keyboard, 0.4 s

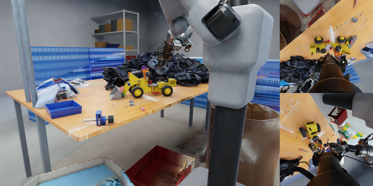R 157 60 1189, -58 63 -52, 18 -52 -83, 22. L 124 98 1139, -25 77 59, -96 -11 -27, 15. Camera 295, 0 23 97, 100 0 0

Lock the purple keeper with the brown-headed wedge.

R> s1 L> d3 r5 w9 i1 e4 j3 x15
